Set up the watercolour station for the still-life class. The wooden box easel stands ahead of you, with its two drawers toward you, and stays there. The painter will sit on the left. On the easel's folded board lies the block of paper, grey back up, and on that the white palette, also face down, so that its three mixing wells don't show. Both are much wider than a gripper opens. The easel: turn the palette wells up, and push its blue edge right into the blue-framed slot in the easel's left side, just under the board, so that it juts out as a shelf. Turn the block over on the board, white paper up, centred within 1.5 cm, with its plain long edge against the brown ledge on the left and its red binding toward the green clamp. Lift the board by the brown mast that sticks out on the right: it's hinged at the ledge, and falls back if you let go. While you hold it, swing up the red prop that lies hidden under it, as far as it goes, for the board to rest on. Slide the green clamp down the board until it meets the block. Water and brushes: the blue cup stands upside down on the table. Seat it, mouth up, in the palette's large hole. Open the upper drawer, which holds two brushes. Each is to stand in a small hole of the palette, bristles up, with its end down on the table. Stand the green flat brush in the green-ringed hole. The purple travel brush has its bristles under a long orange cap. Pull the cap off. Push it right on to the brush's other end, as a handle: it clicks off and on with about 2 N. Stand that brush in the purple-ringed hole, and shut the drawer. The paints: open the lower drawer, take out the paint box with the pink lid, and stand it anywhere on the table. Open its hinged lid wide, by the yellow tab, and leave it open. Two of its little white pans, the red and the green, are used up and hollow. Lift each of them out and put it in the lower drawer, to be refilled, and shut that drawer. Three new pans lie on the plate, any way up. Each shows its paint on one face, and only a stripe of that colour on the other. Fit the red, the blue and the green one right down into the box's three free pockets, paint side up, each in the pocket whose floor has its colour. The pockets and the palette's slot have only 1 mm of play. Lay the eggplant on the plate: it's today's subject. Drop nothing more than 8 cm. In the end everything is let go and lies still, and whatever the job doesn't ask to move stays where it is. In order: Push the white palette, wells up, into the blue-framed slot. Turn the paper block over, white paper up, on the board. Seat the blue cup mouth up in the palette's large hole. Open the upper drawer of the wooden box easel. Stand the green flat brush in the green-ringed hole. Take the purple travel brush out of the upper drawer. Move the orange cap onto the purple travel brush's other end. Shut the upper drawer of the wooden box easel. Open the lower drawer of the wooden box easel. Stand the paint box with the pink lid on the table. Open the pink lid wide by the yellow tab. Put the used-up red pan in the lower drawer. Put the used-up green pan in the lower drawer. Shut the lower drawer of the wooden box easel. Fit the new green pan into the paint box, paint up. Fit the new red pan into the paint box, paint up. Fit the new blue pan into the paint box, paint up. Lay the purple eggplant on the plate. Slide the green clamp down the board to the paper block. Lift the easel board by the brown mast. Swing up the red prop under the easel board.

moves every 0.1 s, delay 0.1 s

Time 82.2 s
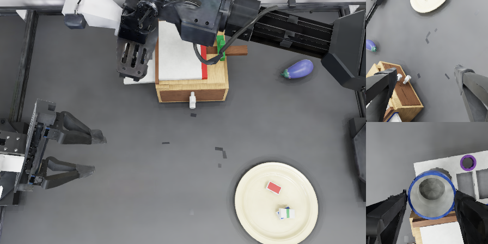C572 R468635322469595507516498599047 L461616270583555496455563437059

R500509506 L500500503489490506500
R500502504 L500500505487488508500
R500499502 L499501505486486509500
R500499502 L498503506485485510500
R500499502 L496504506485485510500
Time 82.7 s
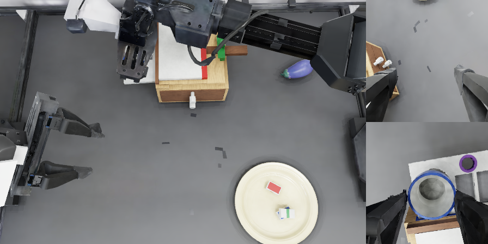C572 R468639323472596506516498599047 L460616271578563498463544418059

R500499502 L496504506486485510500
R500499502 L496504506486484510500
R500499502 L497504506486484510500
L497504506487484510500
L496503506487483510500
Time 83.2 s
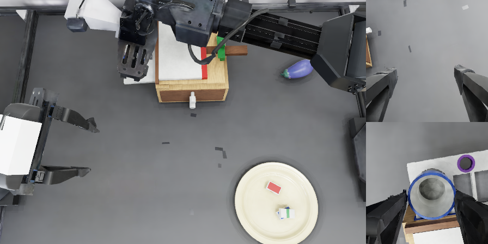C572 R468639324472596507516498599047 L458619274567575500482516403059

L495503505490486509500
L494504505492489507500
L494504505493490506500
L495503504495491505500
L498501503497495503500
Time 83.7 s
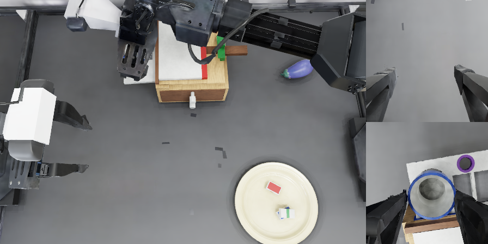C572 R468639324472596507516498599047 L455620275559581500498502400059

hold
L501500502
L501500502
hold
hold
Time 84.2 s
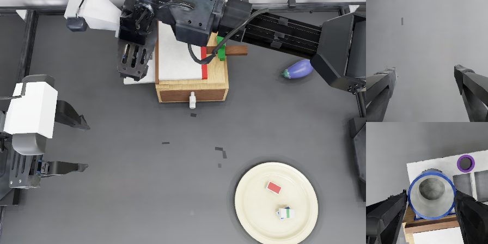C572 R468639324472596506516498599047 L455620275557582500502499400059

hold
hold
hold
R501506500499500499500
R502512500499500498500
